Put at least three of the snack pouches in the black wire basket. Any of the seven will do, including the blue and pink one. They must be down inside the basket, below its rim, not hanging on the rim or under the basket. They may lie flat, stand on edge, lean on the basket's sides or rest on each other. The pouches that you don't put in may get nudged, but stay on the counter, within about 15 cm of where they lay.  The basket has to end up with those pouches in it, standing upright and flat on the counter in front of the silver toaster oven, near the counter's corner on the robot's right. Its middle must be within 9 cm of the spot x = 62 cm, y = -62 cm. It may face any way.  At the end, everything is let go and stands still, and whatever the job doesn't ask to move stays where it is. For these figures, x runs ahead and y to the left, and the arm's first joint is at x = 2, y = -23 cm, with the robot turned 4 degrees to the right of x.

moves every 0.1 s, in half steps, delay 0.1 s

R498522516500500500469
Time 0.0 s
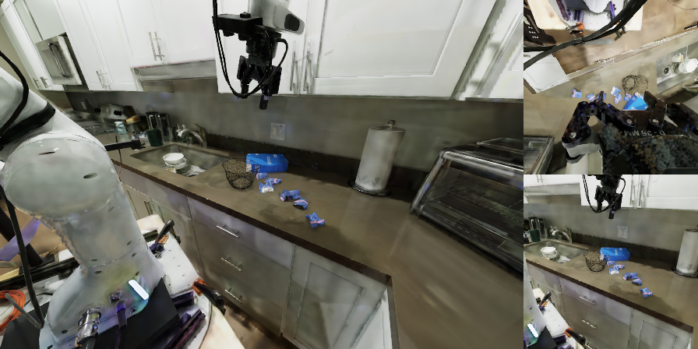C527 R498513381482597519439474575088e411452301

R499544533500500500469
R500584564503500501471
R499616592504500500481
R497640611505500502490
R496652618
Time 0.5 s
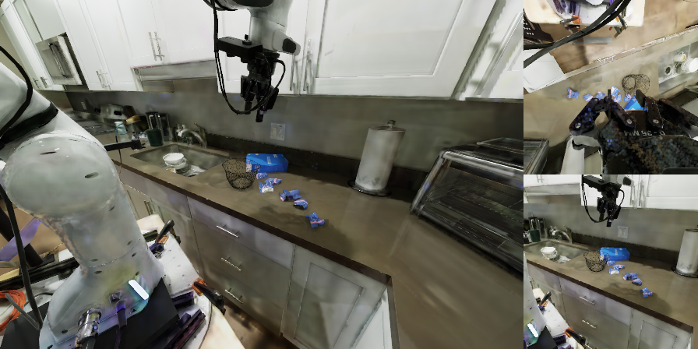C527 R498524388482596519438474574057e414452304

R496652620505500502500
R498650619
R500648618
R502648617504498500500
R503644615506498499500
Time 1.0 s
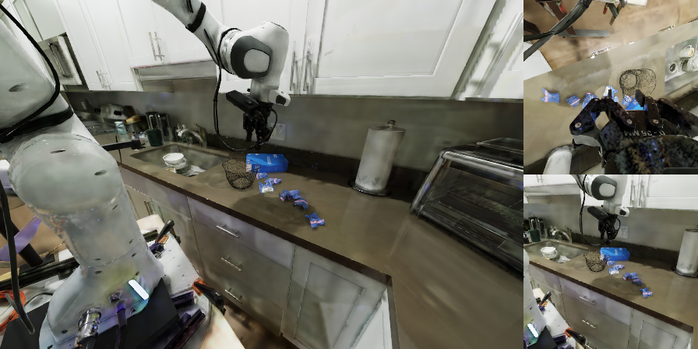C527 R496553409481596520438472574056e425451318

R505640614507498501500
R507612595504498500500
R511586578
R514546555
R513516538506498499500
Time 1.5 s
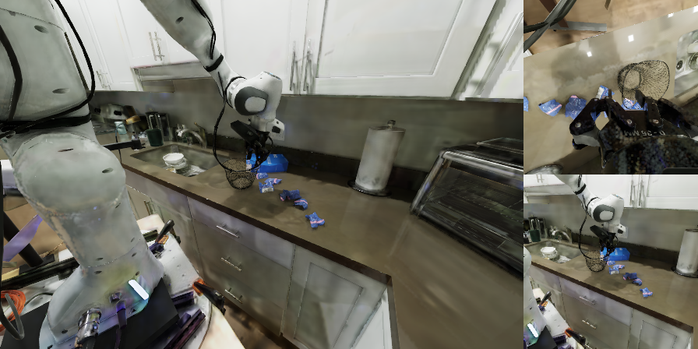C527 R495576424480596520438472573056e437454335

R511498526506498499500
R508490518508498499500
R507490515506500499500
R505492511
R504494509
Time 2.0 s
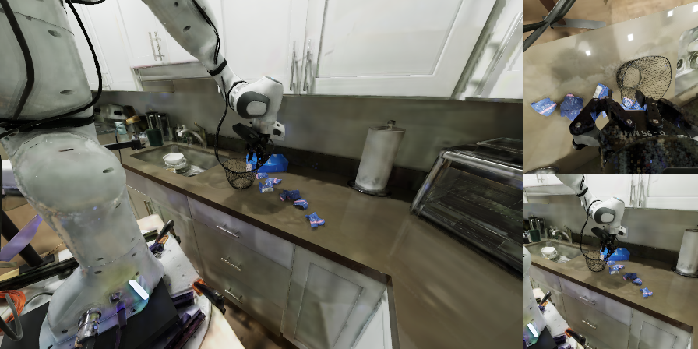C527 R496578427480595522438470573056e439455338

R504496505
hold
hold
hold
hold
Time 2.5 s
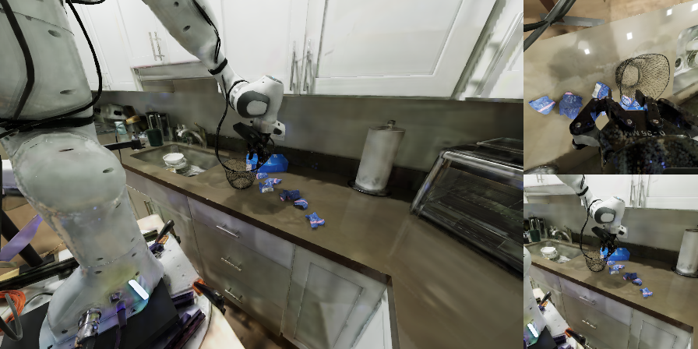C527 R497577428480595523438469572056e439455339

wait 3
R495522509
R494544516500498500500
R490572522
R486592524
R486590522
R485580520
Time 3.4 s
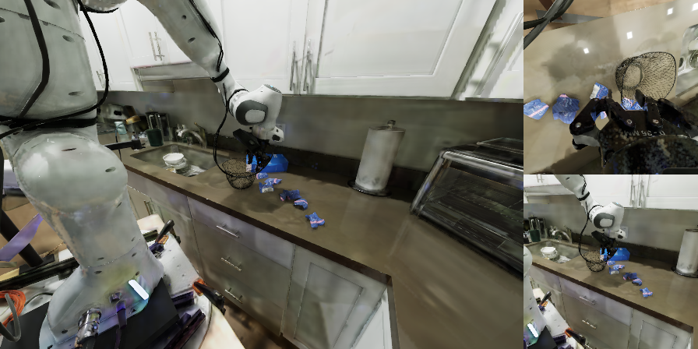C527 R495585431480595523438469572056e441457343

R491550515500498500460
R496524511500498500460
R500506509502500499460
R499498507502500499460
R499498507502500499465
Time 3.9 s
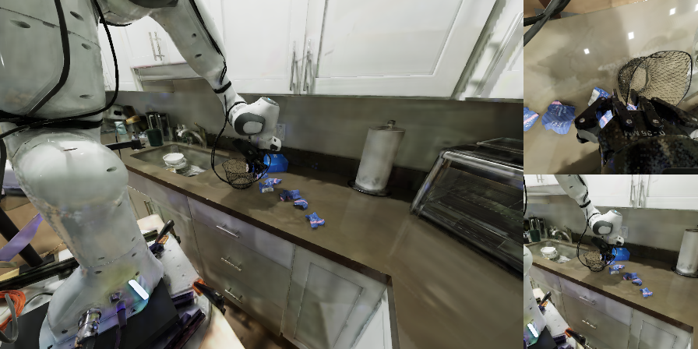C527 R494594432480595522437470572031e444460348

R496498506500500500474
R497498503500500500483
R499498503500500500492
R500480500
R501460497
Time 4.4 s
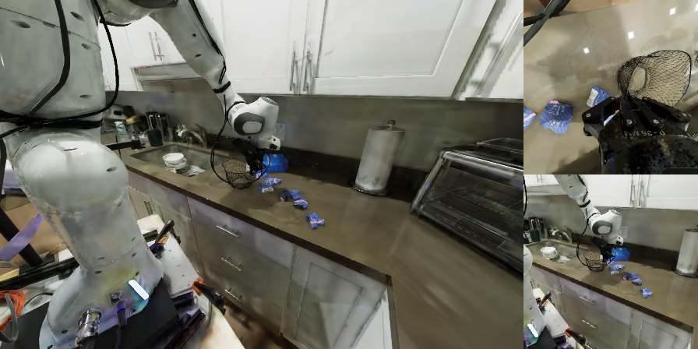C527 R493593433480595523437470571004e443460348

R503426497
R499394494
R497388488
R495396483
R496428476495502502497
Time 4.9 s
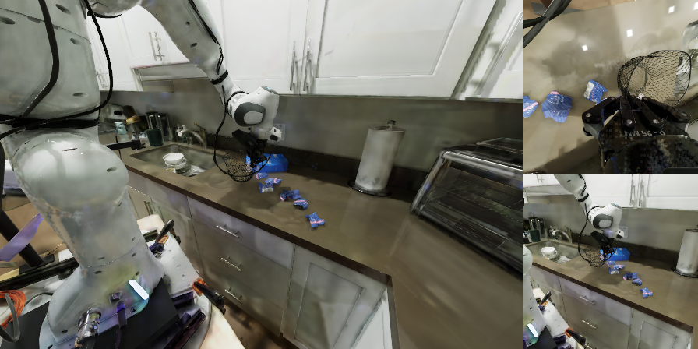C527 R494583436481595525436469570004e441458345

R495458474493502503497
R497480473493502503497
R497492473491502504497
R498494475493502503497
R496492476493502503497
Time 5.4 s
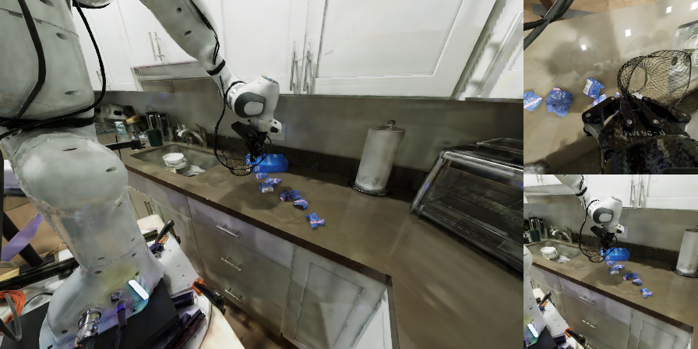C527 R494577435481595526436468570004e439456341

R498492481494500501497
R496490486
R497490493
R497494497
hold
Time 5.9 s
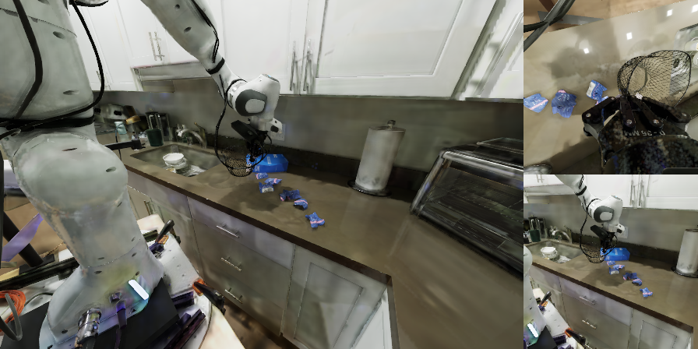C527 R494575433480595523437470571004e438455340

hold
R499504498
hold
hold
hold
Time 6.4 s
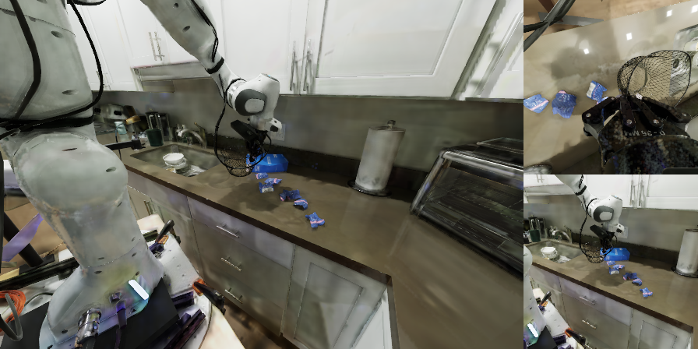C527 R493575432480595523437470571004e438455339

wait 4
R519500485500506500497
R538500468500512500497
R574500434500522500497
R597500409500530500497
R615498390502536499497
R621498383502538499497
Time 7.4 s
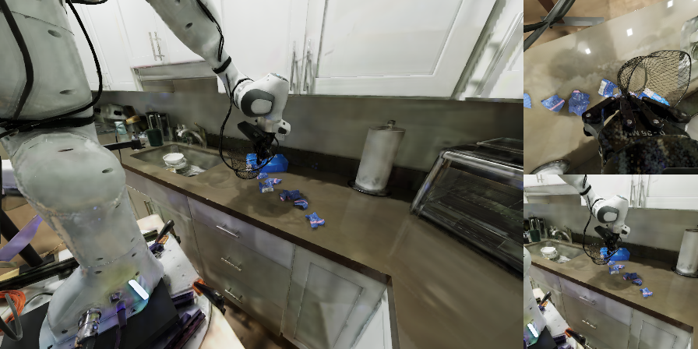C527 R504576423482595524445470578004e440455337

R621498383502538499497
R618498386502536499497
R617500389503536501497
R620500392503536501497
R626500394503536501497
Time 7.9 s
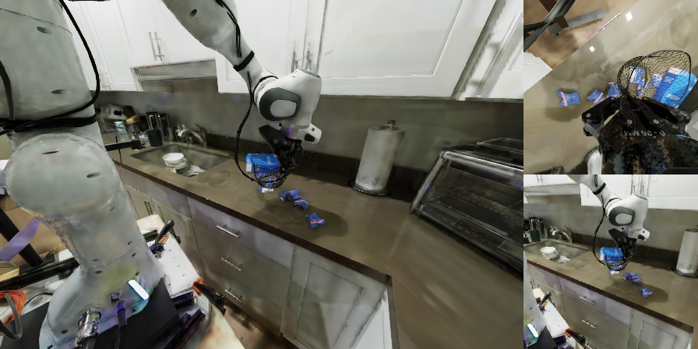C527 R528575399489596527465471589004e443455332

R630502398503538501497
R633506401503538503497
R635510405503538503497
R637512404504538505497
R641512404504538505497
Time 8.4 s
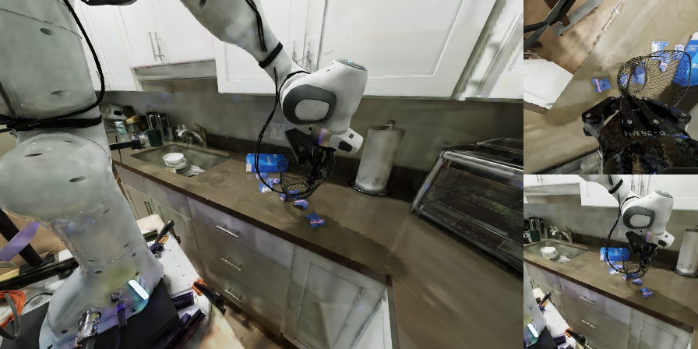C527 R550574375498596529487471595004e449456330

R643512403504538505497
R645512403504540505497
R644518405504538505497
R643522408504538505497
R623550428502530505497
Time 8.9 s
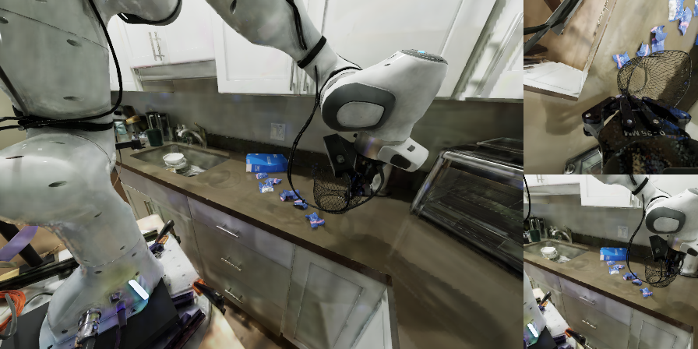C527 R573574352505596529510471595004e461462331

R604578447502522505497
R574600478502512505497
R550610500503506503497
R535594515
R530576517
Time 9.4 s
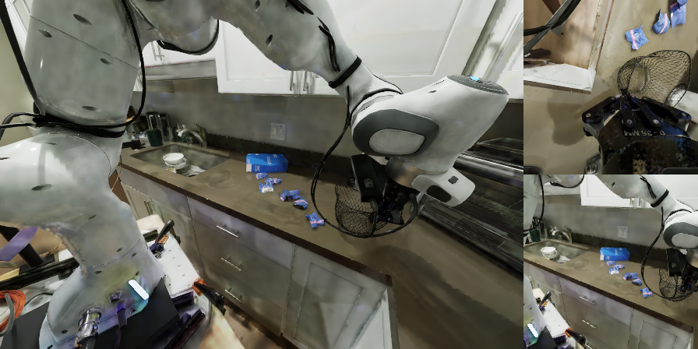C527 R585586341506596527523472593004e473471333

R527546516505498496497
R525526513505498496497
R525514511506500495540
R525510511506500495540
R523512512506500495540
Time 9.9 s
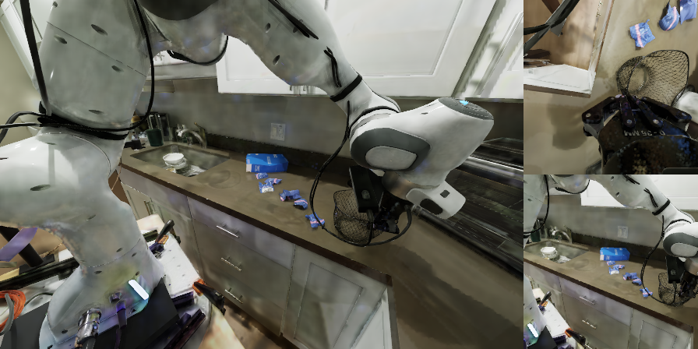C527 R586591342506596527523472593006e477475334

R518516512505498496537
R515518509504498498528
R511518504502498499519
R507514501500500500511
R504508500
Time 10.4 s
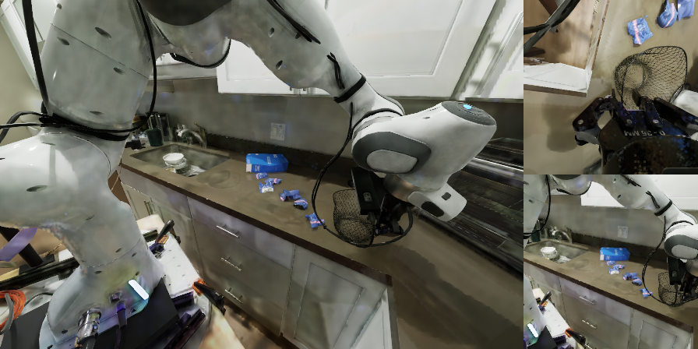C527 R588593343507595530522469593044e478476334

hold
R500496500
R498494501
R497494499
R496496500
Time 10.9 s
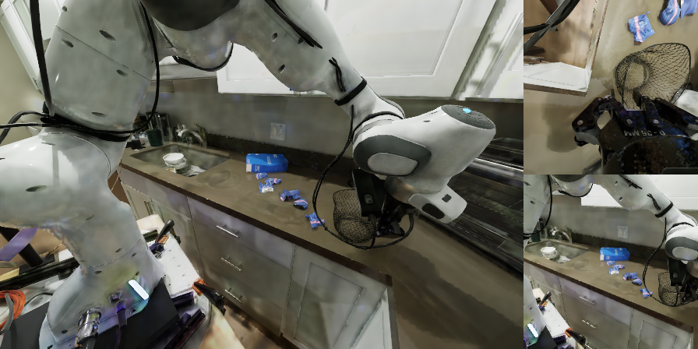C527 R589594343507595530522470593045e479477334

R496496500
R496496500
R496496500
R496496500
R496496500
R492472492
R491448484
R482420484500500500540
R469402485499500503540
R445418520494502507540
R423442554489506509531
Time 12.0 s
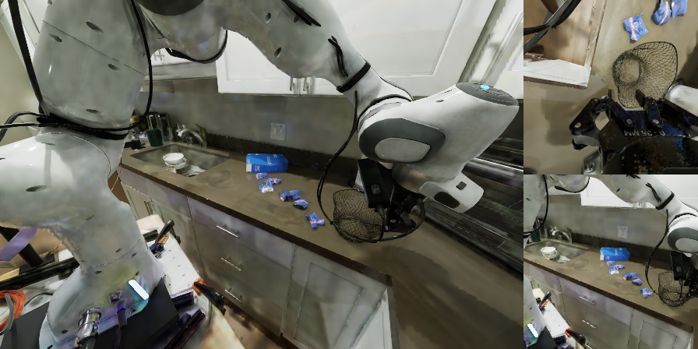C527 R590584341510595530522468592061e475473333

R402476599483512512522
R388498627480514513514
R384510637478518510505
R386514636477520508500
R389514628476520506500
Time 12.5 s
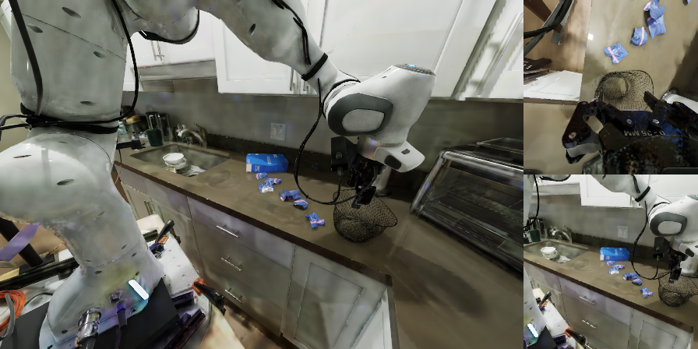C527 R575579362505597523530477592088e464466337

R392514622476520506500
R400532615476520506500
R407550611476520504500
R421578594476520504500
R435600581477518503500
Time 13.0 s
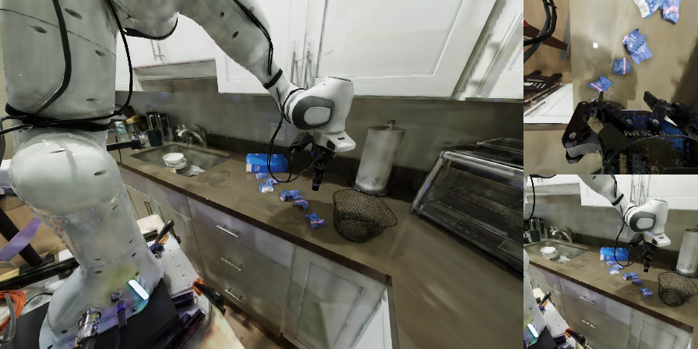C527 R556583389501599510542490590088e456464345

R460598557479516503500
R479588536482512499500
R498558516486508498500
R510530507489504496500
R513512501492502497500
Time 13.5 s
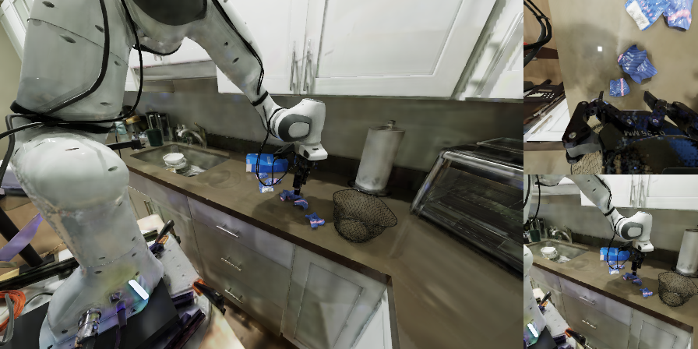C527 R546598399499600502549498587088e456468354

R514504498494500496500
R513504499494500496500
R512504497495500498500
R510506498
R508506499
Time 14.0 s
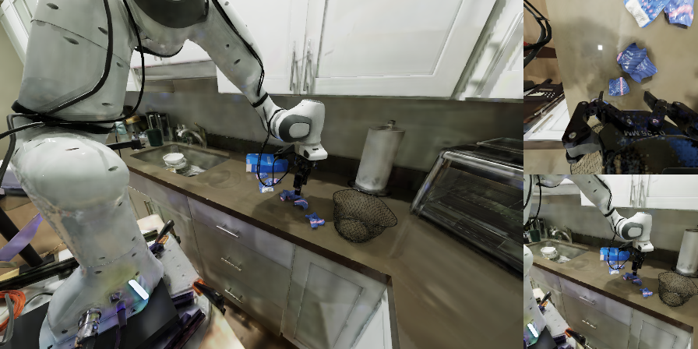C527 R547598400500600501549499587088e456469355

R505506498
R503504497
hold
hold
R497496499
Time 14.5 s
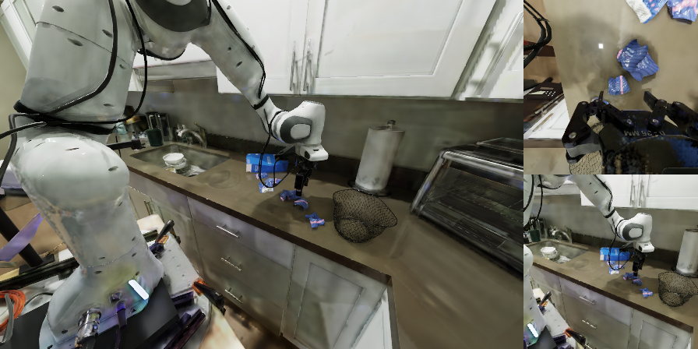C527 R549599399500600500549500587088e457470357

R496496502
R496498500
R496498500
R496498500
R496498500
R496498500
R497524499500506500500
R501552497500510500500
R503580497500510500500
R505604498500510500500
R508598503504508498500
R510584507504506498500
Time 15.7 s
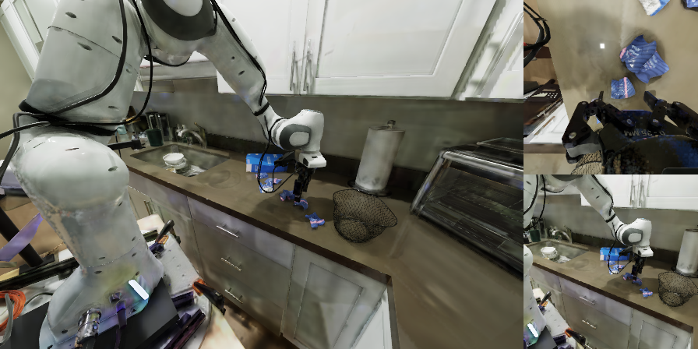C527 R548607398499600497552503585088e459473359

R513554510505504498500
R515528513507502497500
R515506513507502497460
R513496514508502499460
R510494513508502499460
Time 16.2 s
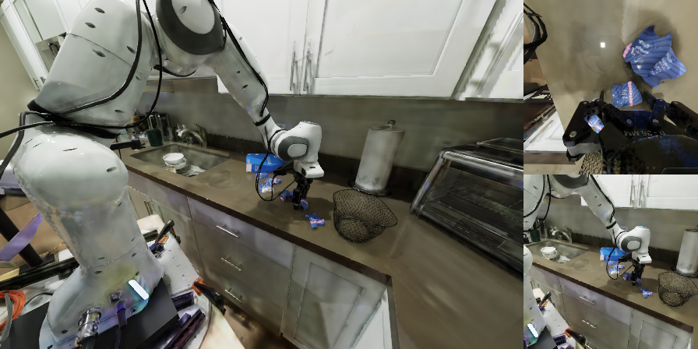C527 R548615397500600496553503585080e462478363

R507492510508502499460
R503494507506502499460
R503494507506502499460
R500496504507502501460
R500496504507502501461
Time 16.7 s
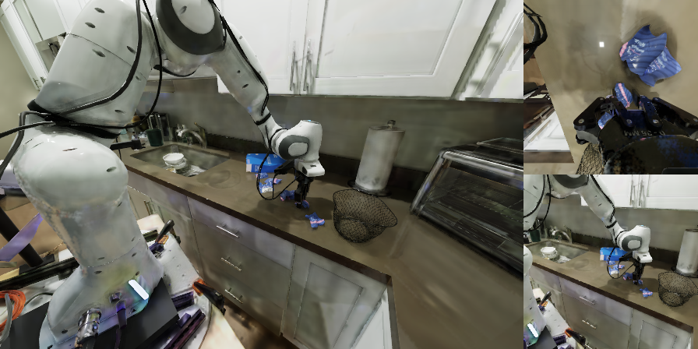C527 R549614398500600497553502585035e461478362

R500464504507502501470
R500432504507502501473
R498406505505502502473
R494390501503500503474
R490414498
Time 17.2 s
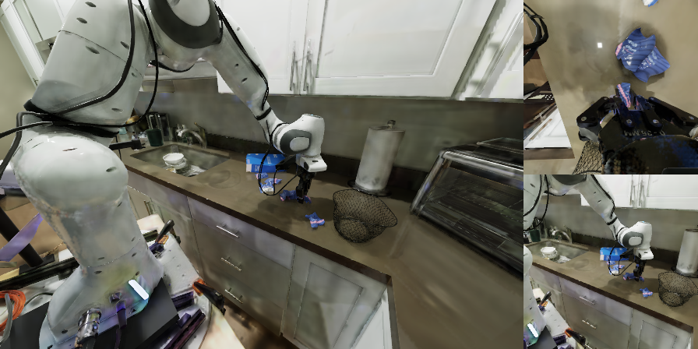C527 R550607399501600499554500584027e460475360

R488446497
R487478495
R485498491
R488504492
R493502494
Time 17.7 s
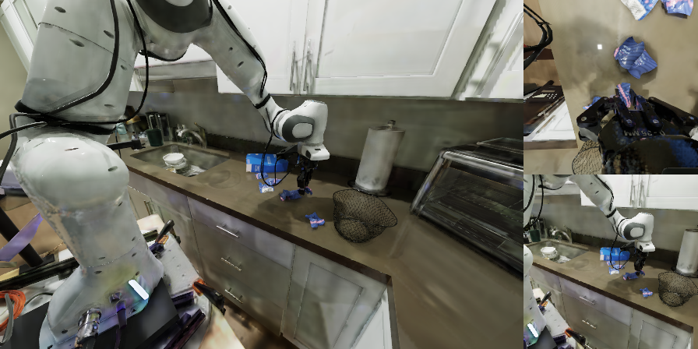C527 R550599399500600500554500584027e457471357

hold
R502494499
R503494501
R501496502
hold
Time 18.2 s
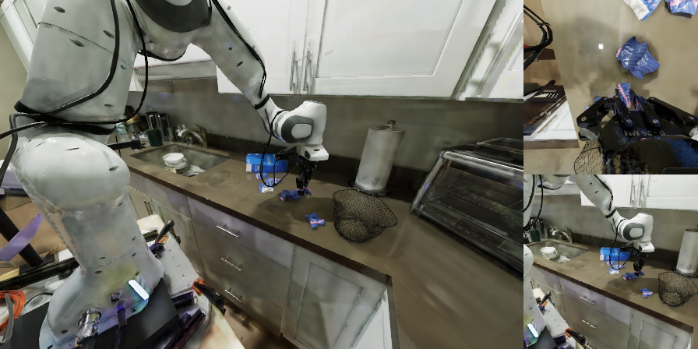C527 R549599399500600499554501584027e457470357

hold
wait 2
R509478491500486500490
R521456484500472500490
R542418466502446499490
R559388452503428501490
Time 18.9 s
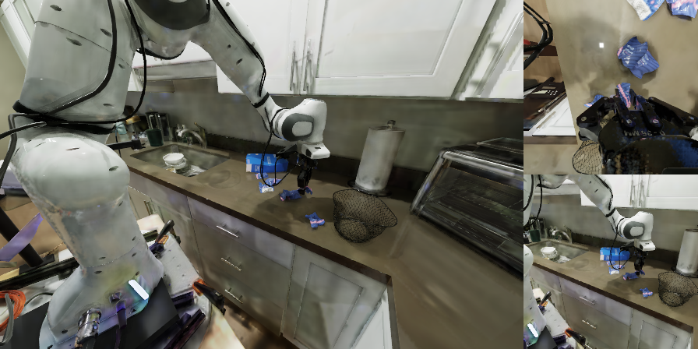C527 R550596398501600498548501588027e457469355

R586382427503414503490
R600390410503406503490
R614426397501402502490
R622460391501400502490
R624492395501400502490
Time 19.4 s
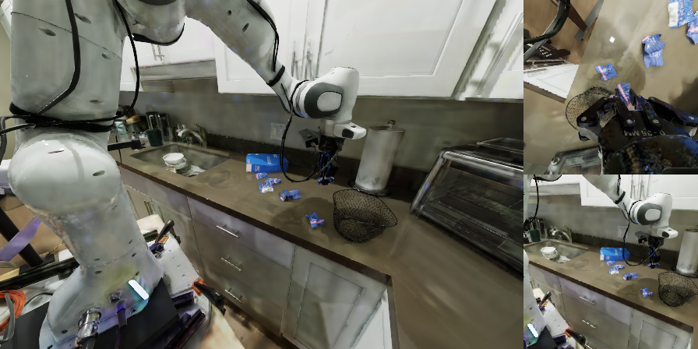C527 R565576382501600500498500600027e459466345

R629514397499400503490
R617556417499420503490
R602590439499440503490
R574626474501462502490
R552648499503476501490
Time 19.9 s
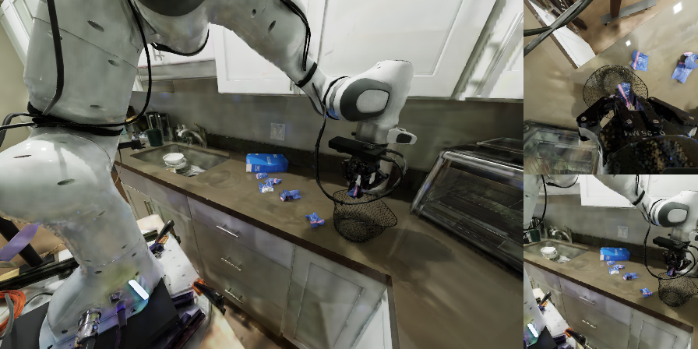C527 R581578361500600498452502588027e470471341

R540648517504486500490
R536642521505492498490
R535614519507494497490
R533590516509494496490
R534558511509496496536
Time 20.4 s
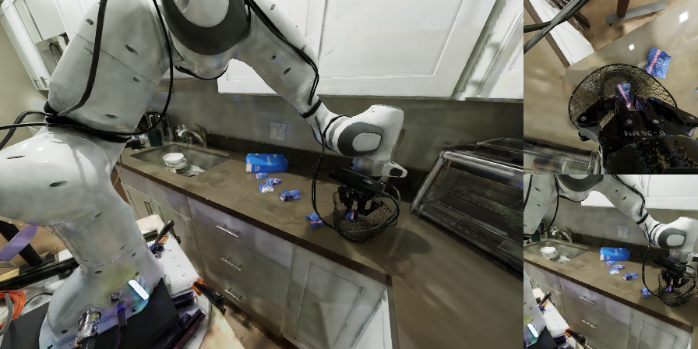C527 R583601361498600496447503584027e478481345

R531534510509496496536
R531520510509496496536
R528516514509496496527
R525518513509496496518
R525520511510496498510
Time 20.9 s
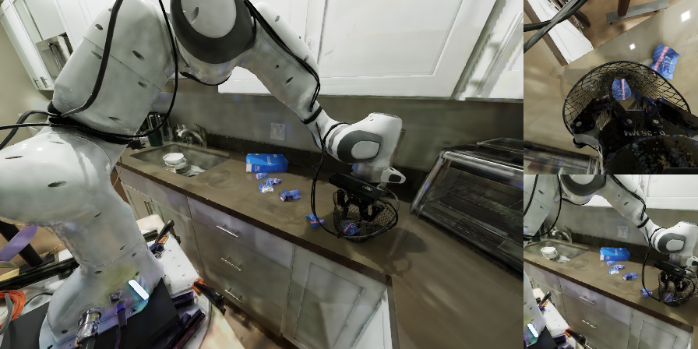C527 R584604361499600496446503584057e480484346

R521520508507498497500
R517516503
R511510504
R504504505
R500498504
